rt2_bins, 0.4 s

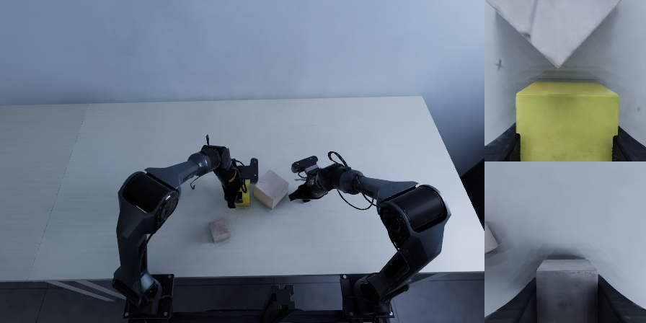R 304 -172 27, 24 10 -97, 35 -94 0, 39. L 302 53 40, -2 -26 -97, -100 0 2, 53. Camera -121 29 911, 53 1 -85, 0 -100 -2

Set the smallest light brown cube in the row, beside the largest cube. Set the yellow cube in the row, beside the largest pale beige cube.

0 127 128 128 127 128 128 91 128 128 128 127 130 129 40
